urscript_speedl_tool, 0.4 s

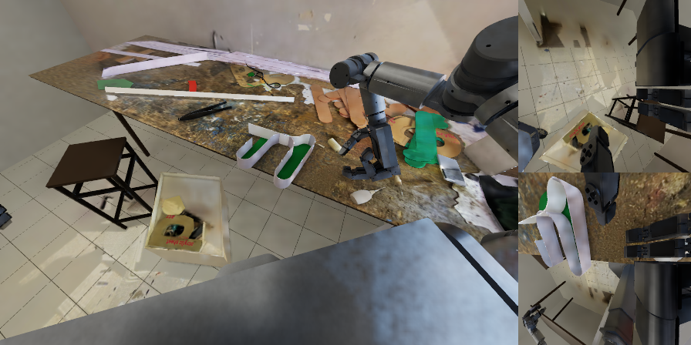R 309 476 421, -75 64 15, -2 -25 97, 46, tips -107 -47 146, -123 -92 147, -102 -112 148, -51 -80 42, -35 -101 41. L -758 466 187, -8 99 -7, -100 -8 4, 84, tips -107 40 151, -144 128 148, -122 149 150, -47 84 40, -29 104 41. Base. Head -14 52. Camera 568, 0 79 61, 100 0 0

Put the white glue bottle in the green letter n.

speedl(in_tool([-0.104, -0.193, -0.169, 0.89, -0.41, 0.20]), a=5) # right
rq_move(187) # right
set_thumb([0.000, 0.000, 0.000]) # right
set_index([0.000, 0.000, 0.000]) # right
set_middle([0.000, 0.000, 0.000]) # right
set_ring([0.000, 0.000, 0.000]) # right
set_little([0.000, 0.000, 0.000]) # right
speedl(in_tool([0.000, -0.001, 0.001, 0.00, 0.00, 0.01]), a=5) # left
rq_move(131) # left
set_thumb([0.000, 0.000, 0.000]) # left
set_index([0.000, 0.000, 0.000]) # left
set_middle([0.000, 0.000, 0.000]) # left
set_ring([0.000, 0.000, 0.000]) # left
set_little([0.000, 0.000, 0.000]) # left
set_base([0.000, 0.000, 0.000])
set_head([0.00, 0.00])
